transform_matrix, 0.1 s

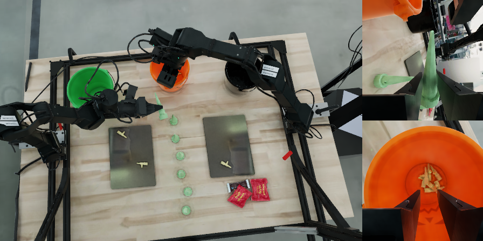R 255 -7 113, 14 25 -96, 88 -48 0, 21. L 99 50 131, 3 -96 -26, -23 -26 94, 17. Camera -194 -6 1035, 25 -2 -97, -11 -99 -1
right matrix: 0.463 0.875 0.139 0.255 0.840 -0.483 0.247 -0.007 0.283 0.002 -0.959 0.113; gripper: 0.021
left matrix: 0.972 -0.232 0.032 0.099 -0.031 -0.265 -0.964 0.050 0.232 0.936 -0.265 0.131; gripper: 0.017

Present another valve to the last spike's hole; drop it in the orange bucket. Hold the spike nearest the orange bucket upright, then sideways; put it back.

right matrix: 0.460 0.875 0.147 0.254 0.838 -0.483 0.252 -0.008 0.292 0.008 -0.956 0.120
left matrix: 0.999 -0.035 0.028 0.100 0.018 -0.261 -0.965 0.050 0.041 0.965 -0.260 0.132; gripper: 0.000
